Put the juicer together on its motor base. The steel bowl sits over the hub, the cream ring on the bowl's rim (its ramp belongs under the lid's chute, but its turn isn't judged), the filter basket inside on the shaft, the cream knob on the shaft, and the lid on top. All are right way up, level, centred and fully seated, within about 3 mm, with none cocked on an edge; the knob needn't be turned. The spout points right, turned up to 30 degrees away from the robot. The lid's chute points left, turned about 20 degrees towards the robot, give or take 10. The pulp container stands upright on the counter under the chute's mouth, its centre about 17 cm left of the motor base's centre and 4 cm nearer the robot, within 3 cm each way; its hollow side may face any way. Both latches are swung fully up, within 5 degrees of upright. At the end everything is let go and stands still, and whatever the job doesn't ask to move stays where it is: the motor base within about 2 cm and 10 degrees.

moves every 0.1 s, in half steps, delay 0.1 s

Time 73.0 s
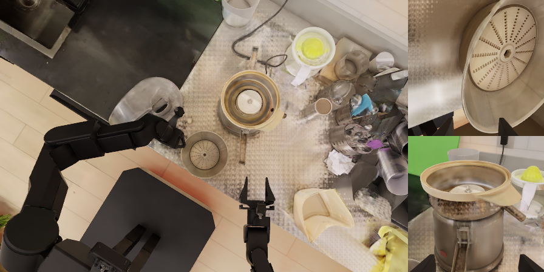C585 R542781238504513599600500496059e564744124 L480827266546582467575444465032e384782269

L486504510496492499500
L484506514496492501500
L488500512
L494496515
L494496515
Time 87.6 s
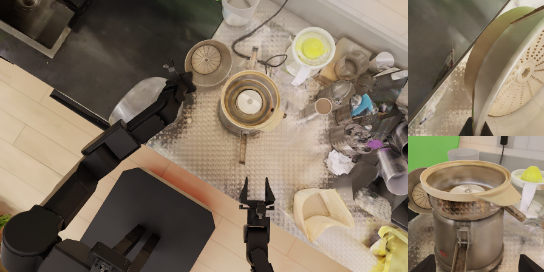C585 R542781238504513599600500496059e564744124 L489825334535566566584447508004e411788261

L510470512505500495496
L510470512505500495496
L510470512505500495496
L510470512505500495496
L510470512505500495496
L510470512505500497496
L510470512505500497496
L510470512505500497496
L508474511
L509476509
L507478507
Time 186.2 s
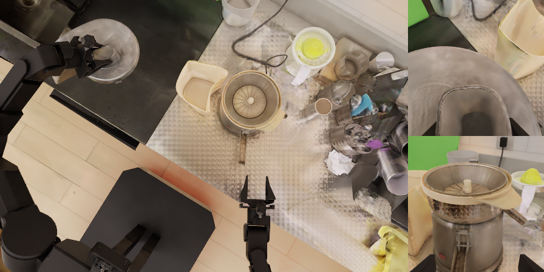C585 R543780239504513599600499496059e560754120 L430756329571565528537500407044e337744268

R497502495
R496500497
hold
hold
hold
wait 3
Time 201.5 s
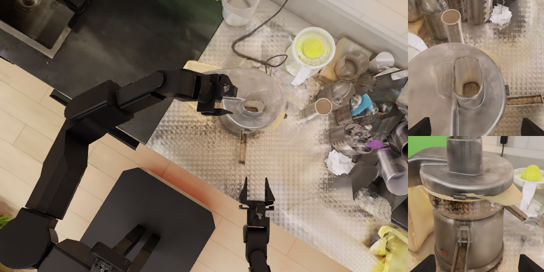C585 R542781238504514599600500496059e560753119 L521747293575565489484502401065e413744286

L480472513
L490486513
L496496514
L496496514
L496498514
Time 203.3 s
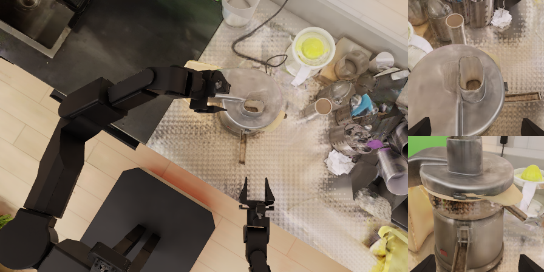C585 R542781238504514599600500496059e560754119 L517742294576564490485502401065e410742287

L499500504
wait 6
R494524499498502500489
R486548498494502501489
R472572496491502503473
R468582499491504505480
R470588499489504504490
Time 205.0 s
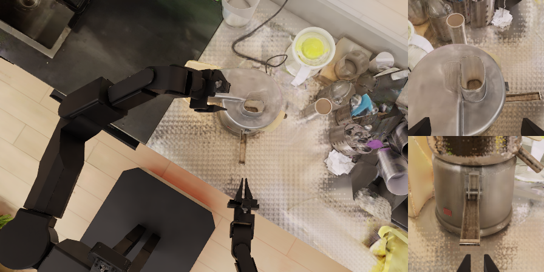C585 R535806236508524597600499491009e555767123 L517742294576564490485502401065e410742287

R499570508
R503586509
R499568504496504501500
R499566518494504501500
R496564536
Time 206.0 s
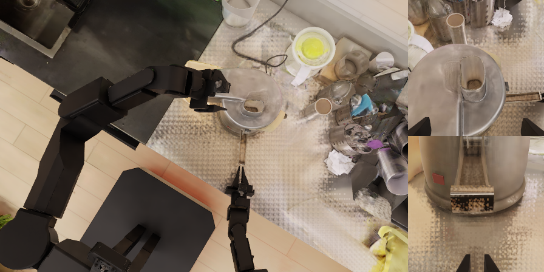C585 R535828248510526596599501489009e548781134 L517742294576564490485502401065e410742287

R501460535
R497432530e505494505
R492412525506496499500e509490497
R494406523508498499500
R498410522506498499500
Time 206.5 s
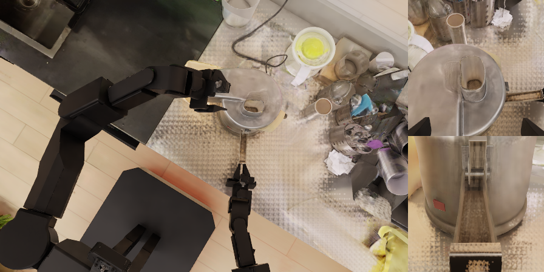C585 R535819254510529595599501489009e549781138 L517742294576564490485502401065e410742287

R501408535508498499500
R504410541508498499500
R504422549506498499500
R503432557506500499500
R499446555508500501500
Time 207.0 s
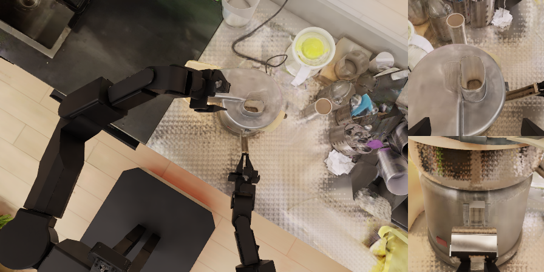C585 R537804260510529595600499490009e552777141 L517742294576564490485502401065e410742287

R492464549508498503500
R497484530
R504492527
R503492529
R501490533
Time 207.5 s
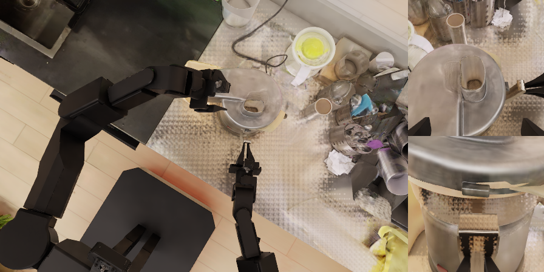C585 R536798267509526596600499491010e552777147 L517742294576564490485502401065e410742287

R500492524e491512521
R498496522
R500494522
R500496524
R502494525
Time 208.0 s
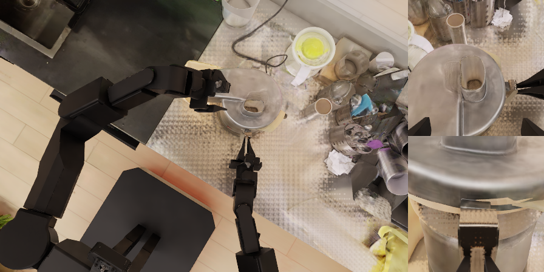C585 R537797270509527596600501491010e551778150 L517742294576564490485502401065e410742287

R500492522
R501492518
R499492516
R499492516
R499492516
R499492516
R500494514
R500492514
R500494512
R500494512
R500494514
R500494512
R500494512
R500494512
R500494512
R500494512
R500494514
R499490494
R496488475
R494482450502500498512
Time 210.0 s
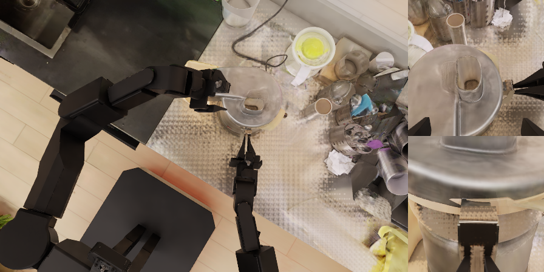C585 R537797271509526596600501491010e551778150 L517742294576564490485502401065e410742287

R492482434500500498512
R494490450500500500508
R488484462502498500527
R490482462502498500526
R495486457500498500515
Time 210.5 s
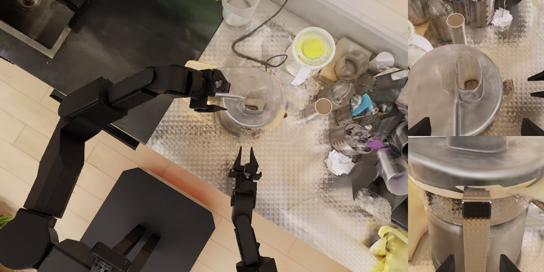C585 R536794261510526596599500490038e552777142 L517742294576564490485502401065e410742287

R496488463
R494490473
R494492477500498500514
R496494477500500500514
R496492477500500500508
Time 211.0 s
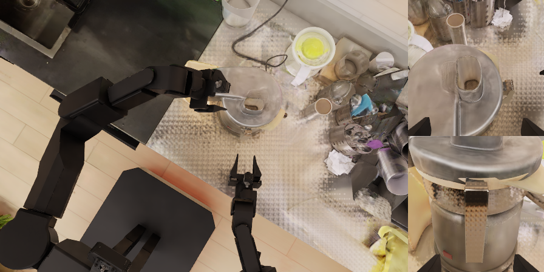C585 R536792255510526596599499490055e553774136 L517742294576564490485502401065e410742287

R494494477
R496492477
R497494481
R496496487
R497496491
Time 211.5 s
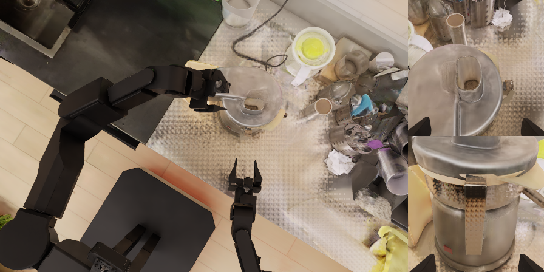C585 R535791252510526596599499490059e554773133 L517742294576564490485502401065e410742287

R497498493
R499498494
R499498494
R499498494
R499498494
R499498494
R497500493
R499500496e495506493
hold
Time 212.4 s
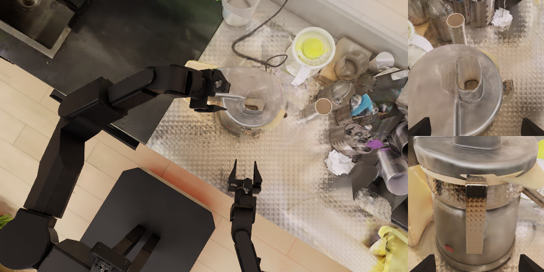C585 R535791251510526596600499490059e554773133 L517742294576564490485502401065e410742287

hold
R495500503
R493500503
R496500501
R496500501
R496500501
R496500501
R496498501
R496498501
R495498503
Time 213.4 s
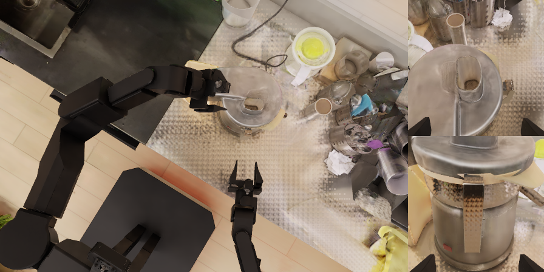C585 R536791251510526596599500490059e553773132 L517742294576564490485502401065e410742287

R497498504
R497498504
R497498504
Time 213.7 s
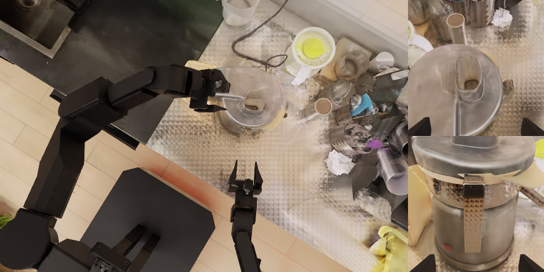C585 R536791251510526596599500490059e553773132 L517742294576564490485502401065e410742287

done
